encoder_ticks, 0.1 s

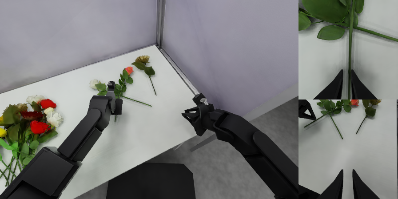R joints 5 32 25 -113 -27 14 43, 433 -116 131, 53 56 -64, 72 -69 -1, 16. L joints 5 -18 -27 95 19 26 -71, 493 190 34, 35 -2 -94, -3 -100 1, 14. Torso joints 32. Base. Camera 220 26 606, 50 1 -87, 3 -100 1
2105,2414,2335,763,1737,2204,2533,16,2110,1841,1739,3126,2259,2341,1245,14,32,0,0,2048

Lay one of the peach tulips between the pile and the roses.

2105,2414,2335,763,1737,2204,2533,16,2111,1841,1739,3157,2246,2363,1212,13,32,0,0,2048
